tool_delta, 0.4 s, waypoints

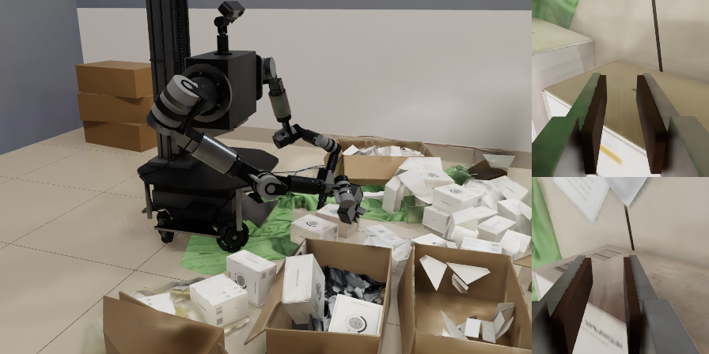R 385 868 1867, 34 78 53, -44 63 -64, 16. L 242 871 1981, -29 77 -56, 44 63 64, 16. Base. Camera 947, 0 34 94, 100 0 0

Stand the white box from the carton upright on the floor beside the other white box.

R500501502500499501557 L501500498500500500558 B500500500
